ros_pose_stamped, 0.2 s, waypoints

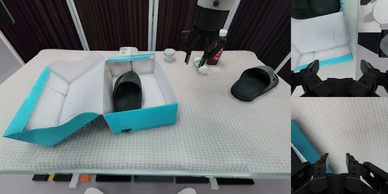R 494 -195 150, -1 7 -100, -38 -93 -6, 36. L 325 244 308, -4 -2 -100, -100 0 4, 85. Camera 81 -21 381, 71 -1 -70, -1 -100 0
right_pose: {position: {x: 0.4940, y: -0.1950, z: 0.1504}, orientation: {x: -0.981, y: 0.191, z: 0.010, w: 0.032}}
right_gripper: {position: 0.0356}
left_pose: {position: {x: 0.3249, y: 0.2443, z: 0.3081}, orientation: {x: 0.706, y: -0.708, z: -0.006, w: 0.019}}
left_gripper: {position: 0.0849}

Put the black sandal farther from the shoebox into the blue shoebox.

right_pose: {position: {x: 0.5129, y: -0.2572, z: 0.1468}, orientation: {x: -0.974, y: 0.225, z: 0.009, w: 0.028}}
right_gripper: {position: 0.0360}
